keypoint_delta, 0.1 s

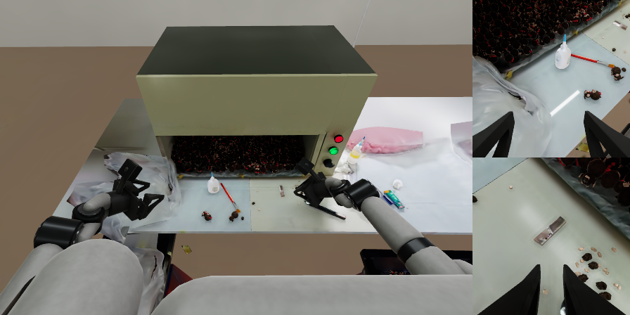R 211 660 474, -50 74 45, 66 -1 75, 20. L -239 544 389, 53 53 66, 77 1 -64, 63. Base. Camera 717, 0 72 69, 100 1 0

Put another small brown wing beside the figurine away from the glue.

R514501505502498505497499498 L500500500503500498496499503 B500500500
